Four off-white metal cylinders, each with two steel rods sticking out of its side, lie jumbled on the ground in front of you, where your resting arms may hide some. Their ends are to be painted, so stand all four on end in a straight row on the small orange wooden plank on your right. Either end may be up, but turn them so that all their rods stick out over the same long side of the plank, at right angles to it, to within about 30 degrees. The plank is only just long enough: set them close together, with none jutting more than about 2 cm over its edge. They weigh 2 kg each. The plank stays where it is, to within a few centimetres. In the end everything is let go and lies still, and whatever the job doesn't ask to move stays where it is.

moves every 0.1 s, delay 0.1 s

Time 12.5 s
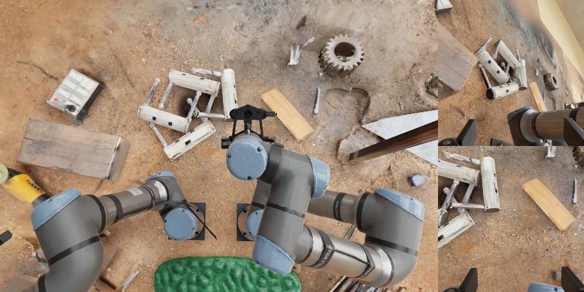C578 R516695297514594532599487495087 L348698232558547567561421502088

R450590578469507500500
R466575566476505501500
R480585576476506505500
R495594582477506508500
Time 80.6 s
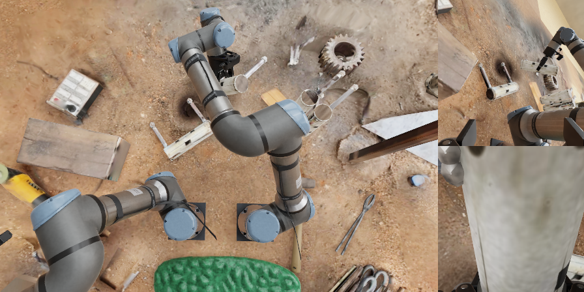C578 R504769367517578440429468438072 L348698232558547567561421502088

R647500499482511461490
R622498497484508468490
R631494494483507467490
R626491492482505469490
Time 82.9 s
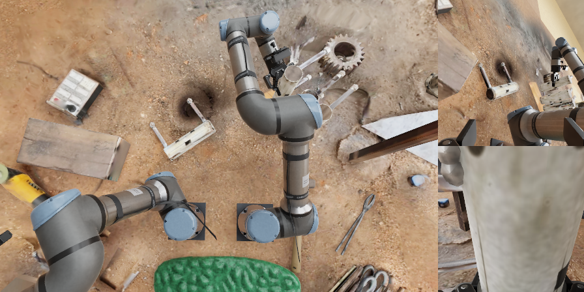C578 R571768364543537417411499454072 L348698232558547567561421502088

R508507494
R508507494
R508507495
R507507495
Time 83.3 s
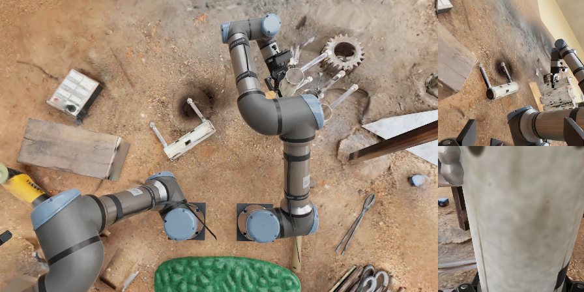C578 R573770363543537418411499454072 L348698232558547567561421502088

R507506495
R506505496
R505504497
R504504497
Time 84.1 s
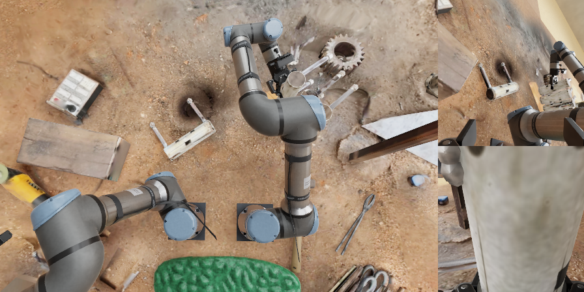C578 R575773361543537418411499454072 L348698232558547567561421502088

R503503498
R503503498
R502502498
R502502499
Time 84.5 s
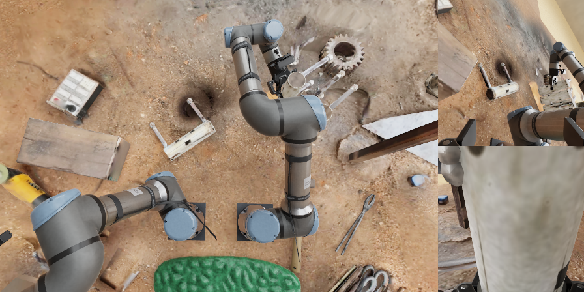C578 R575774361543537418411499454072 L348698232558547567561421502088

R502502499
R502502499
R502503499
R501503499
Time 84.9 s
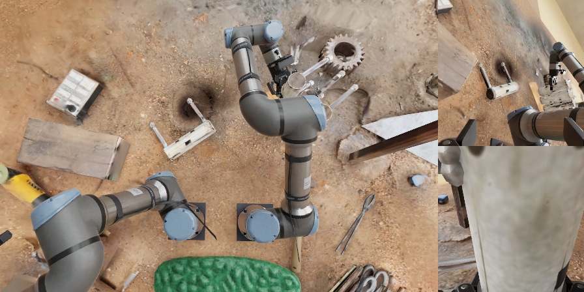C578 R576775360543537418411499454072 L348698232558547567561421502088

R501503499
R501503499
R501503499
R501502499
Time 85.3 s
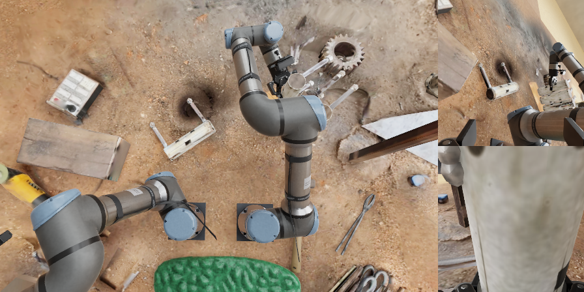C578 R576776360543537418411499454072 L348698232558547567561421502088

hold
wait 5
R500500500
R500500501
R500501501
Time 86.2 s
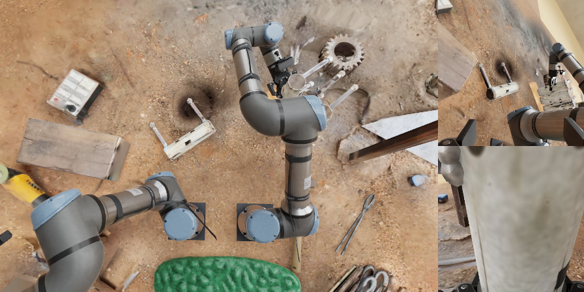C578 R576776360543538418411499454072 L348698232558547567561421502088

R500502501
R500502501
R500503501
R500504500
R500504500
R500505500
R500505500
R500505500
R500505500
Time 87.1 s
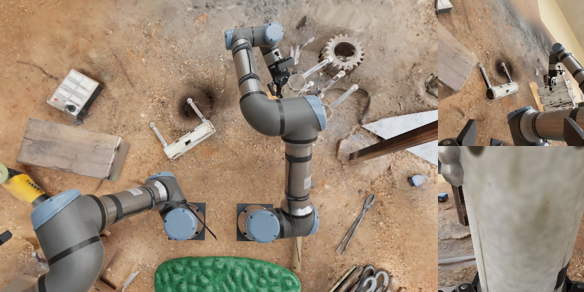C578 R576777360543538418411499454072 L348698232558547567561421502088

R500505499
R500505499
R500506499
R500506500
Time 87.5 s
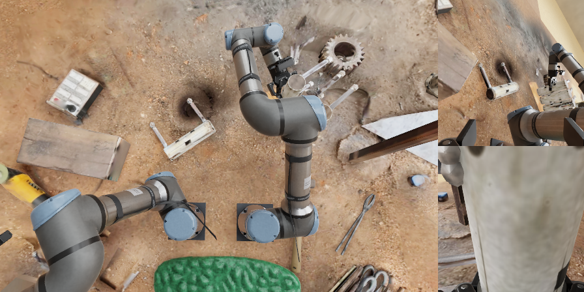C578 R576778360543538418411499454072 L348698232558547567561421502088

R500506500
R500506500
R500506500
R500505500
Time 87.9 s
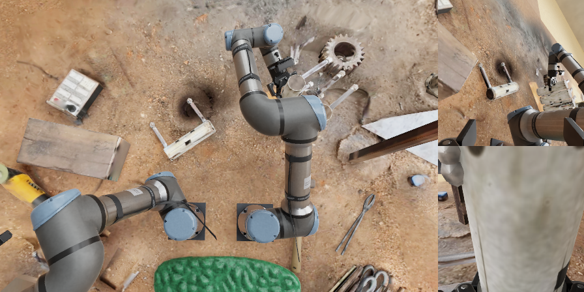C578 R576778360543538418411499454072 L348698232558547567561421502088

R500506500
R500500500
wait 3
R500500500500500500515
R500501500500500500515
R500501500500500500515
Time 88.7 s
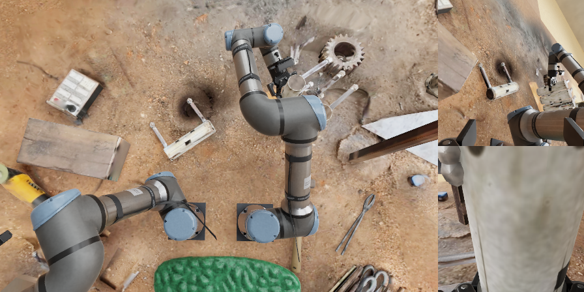C578 R576778360543538418411499454072 L348698232558547567561421502088

R500501500500500500515
R500501500500500500515
hold
hold
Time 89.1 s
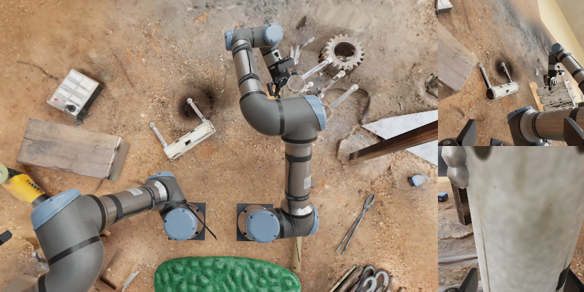C578 R576778360543537418411499454087 L348698232558547567561421502088

hold
hold
hold
hold
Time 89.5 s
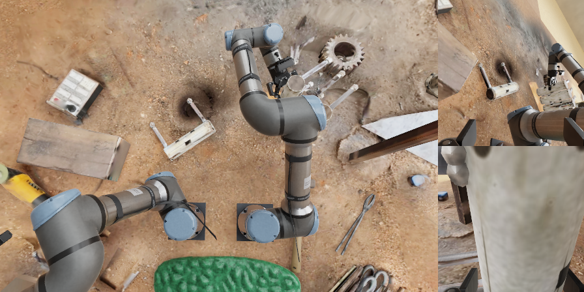C578 R576779360543538418411499454087 L348698232558547567561421502088

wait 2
R498495504
R495490509
R491481518
R487473525
R482465533501500501500
R479459538502500502500
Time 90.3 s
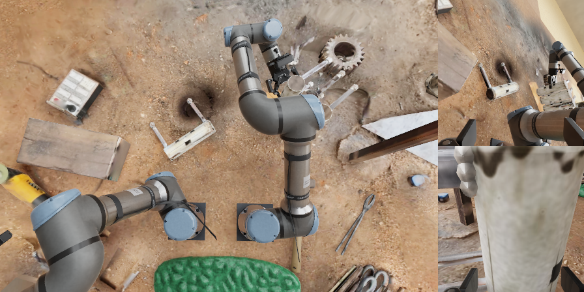C578 R574774365542538418411499454087 L348698232558547567561421502088

R481463534507502507500
R483470528512503512500
R486476522516503516500
R488481518518504518500
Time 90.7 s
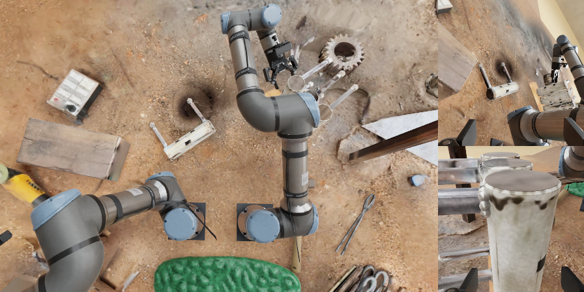C578 R570766373538545419411496455087 L348698232558547567561421502088

R489480517521504520500
R488480516521504520500
R488480517521503520500
R487478517522503520500
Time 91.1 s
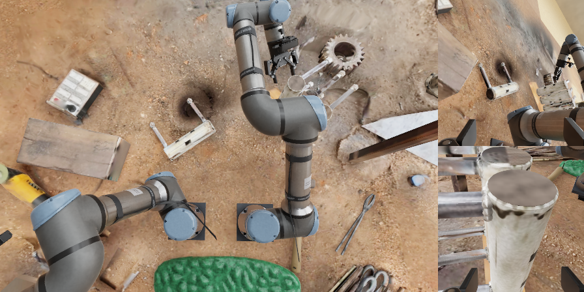C578 R567763376528561426410490457087 L348698232558547567561421502088

R487478518521502519500
R487478517520502518500
R490482513515502513500
R493487509510501509500
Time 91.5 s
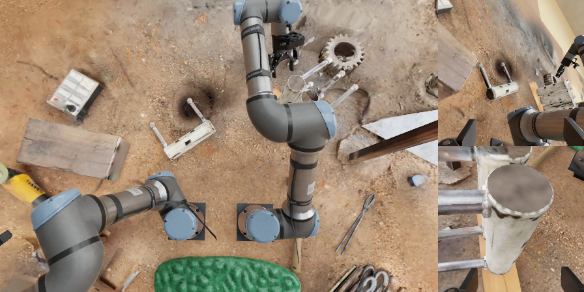C578 R564758381514578439412483457087 L348698232558547567561421502088

R496491505506501505500
R498494503503500502500
R499496501
R500496501
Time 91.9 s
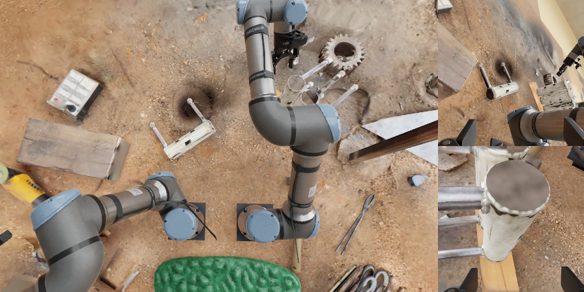C578 R563756382511581442412481457087 L348698232558547567561421502088

R500497500
R500498500
hold
hold
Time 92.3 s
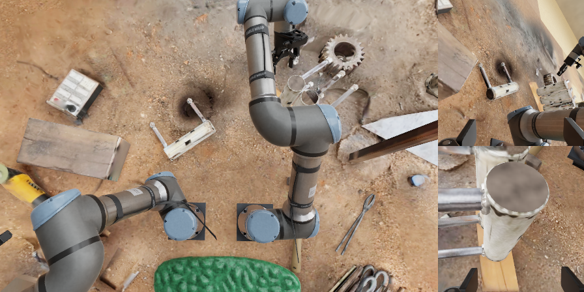C578 R563756382511581443412481456087 L348698232558547567561421502088

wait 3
R497502500500500501500
R491504502501498502500
R482508503503495504500
R470513505505491506500
R457518506507487508500
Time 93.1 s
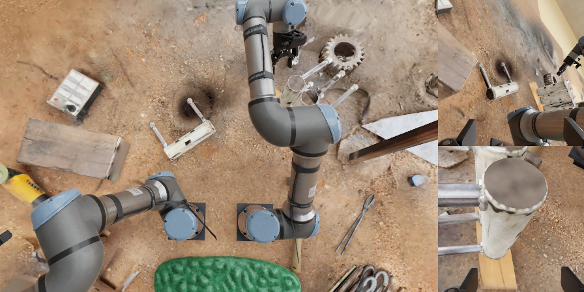C578 R560757382511582444414480454087 L348698232558547567561421502088

R444523506509483510500
R432528505510480513500
R421532501512476515500
R412535496513473517500
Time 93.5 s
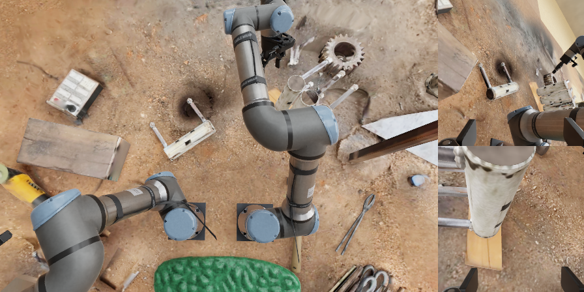C578 R546763384511587452423477440087 L348698232558547567561421502088

R405537490514470518500
R399538482515467519500
R396538473515464520500
R395538464516462521500
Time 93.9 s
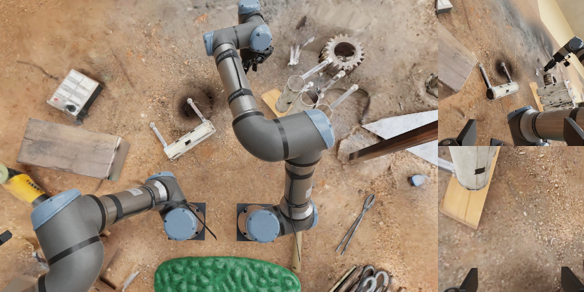C578 R523772382508594466445475420087 L348698232558547567561421502088

R397537455516460521500
R401535446516459521500
R406533437516459521500
R413530430516459521500
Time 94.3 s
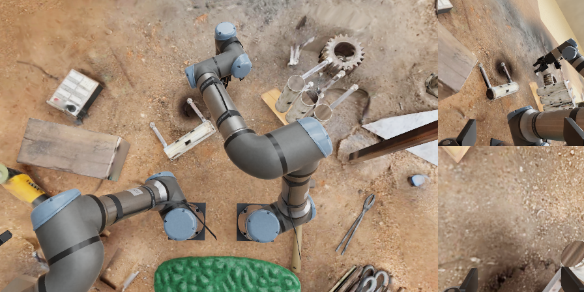C578 R498781371500598480479481404087 L348698232558547567561421502088

R420527425516459521500
R429524421516460520500
R439521419515461519500
R449517420514463518500
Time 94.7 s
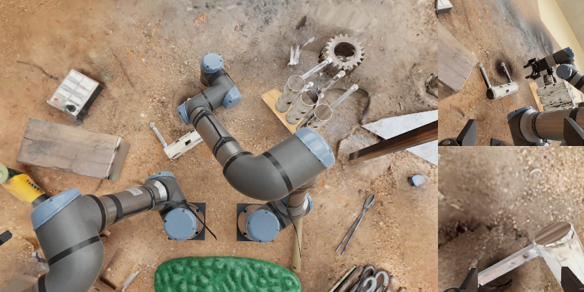C578 R479787354488599492514493401087 L348698232558547567561421502088

R458514422513466517500
R467511427512469515500
R474509434511473513500
R481507443509477511500
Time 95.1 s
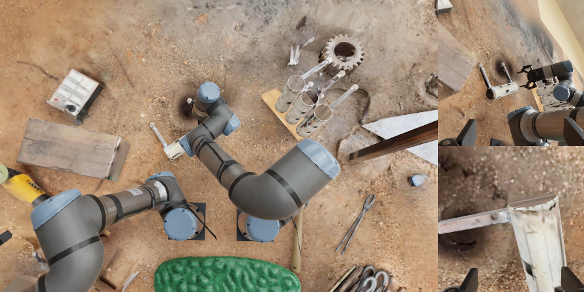C578 R469791335476597497541508409087 L348698232558547567561421502088

R486505454507482509500
R491503467505487507500
R495501479503492504500
R497501488502495503500
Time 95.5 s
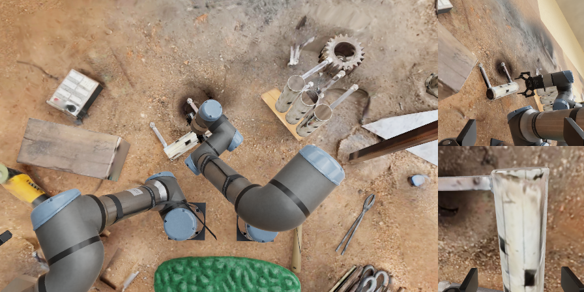C578 R466792325470595499553516417087 L348698232558547567561421502088

R498500494501497501500
R499500497
hold
hold
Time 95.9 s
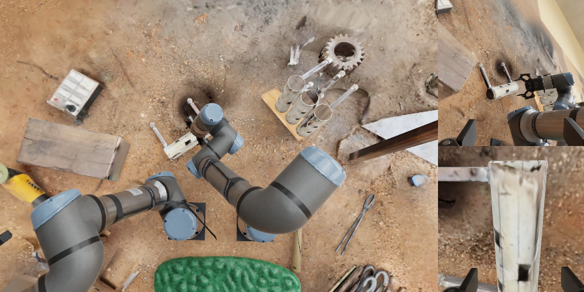C578 R465792324469595499555517418087 L348698232558547567561421502088

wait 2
R498506500
R496512500
R495517500
R494519499
R494521499
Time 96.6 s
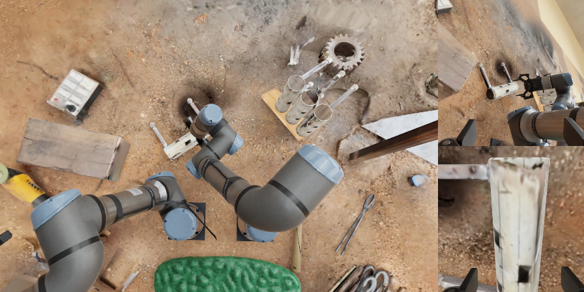C578 R464794323469595499555517418087 L348698232558547567561421502088

R493522500
R493523500
R493522500
R494521500
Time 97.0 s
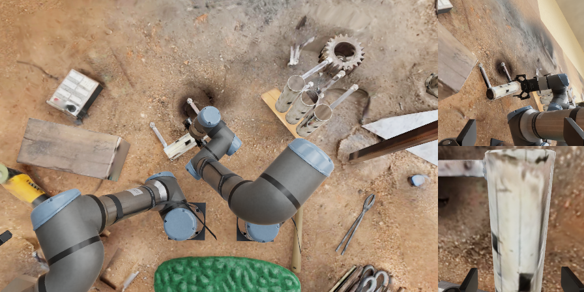C578 R462799323469595499555517418087 L348698232558547567561421502088

R494520500
R495518500
R495517500
R496515500
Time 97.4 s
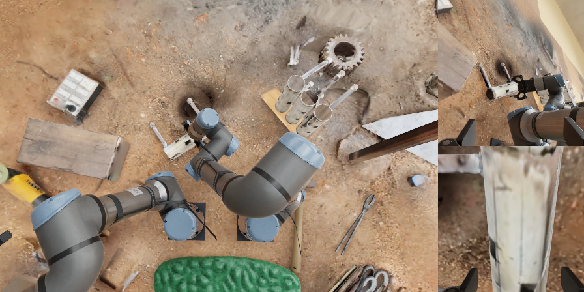C578 R461804323469595499555517418087 L348698232558547567561421502088

R496514500
R497511500
R497510500
R498510500
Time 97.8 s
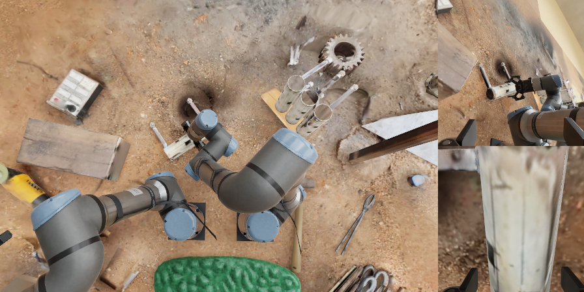C578 R460807323469595499555517418087 L348698232558547567561421502088

R498509500
R498509500
R498508500
R498507500
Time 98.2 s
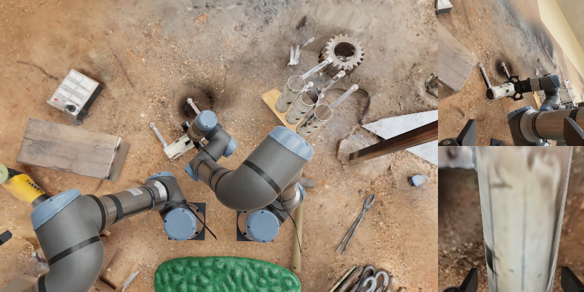C578 R459808323469595499555517418087 L348698232558547567561421502088

R498507500
R499506500
R499506500
R499506500
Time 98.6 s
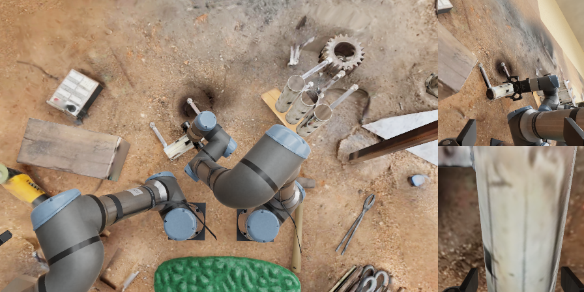C578 R459810323469595499555517418087 L348698232558547567561421502088

R499505500
R499505500
R499505500
R499505500
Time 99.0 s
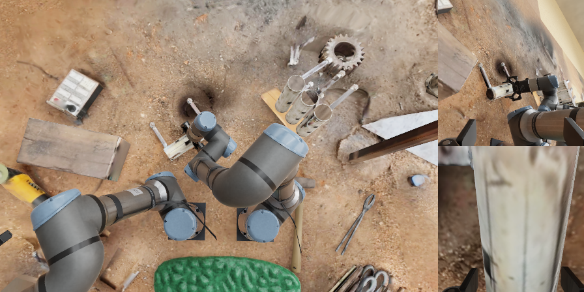C578 R459811323469595499555517418087 L348698232558547567561421502088

R499505501
R499505501
R499505501
R499505501
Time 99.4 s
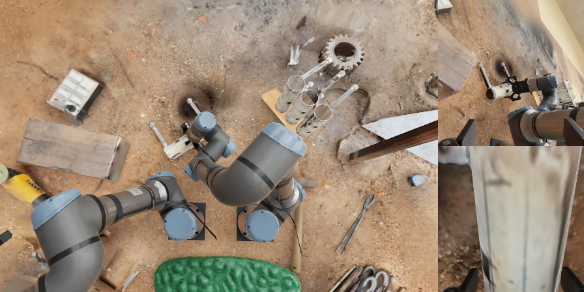C578 R459812323469595499555517418087 L348698232558547567561421502088

R499504501
R499502501
hold
hold
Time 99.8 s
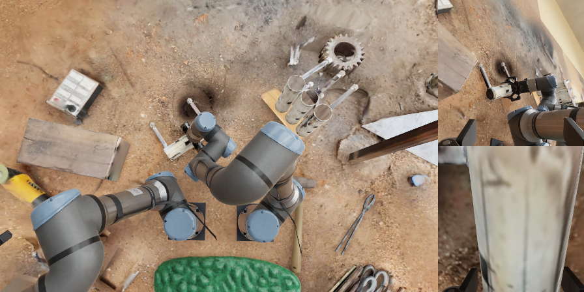C578 R458813323469595499555517418087 L348698232558547567561421502088

hold
R500501500500501500460
R500501500500501500460
R500500500500500500460
hold
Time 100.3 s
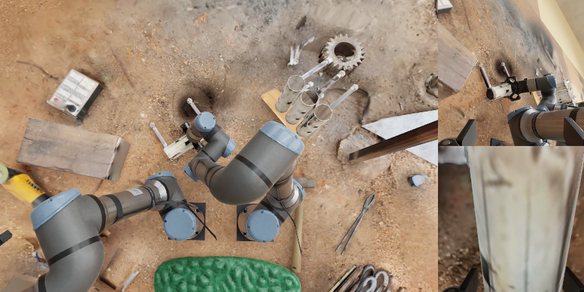C578 R458813323469595499555517418078 L348698232558547567561421502088

R500500499500500500460
R500500500500500500460
R500500500500500500460
R500500500500500500460
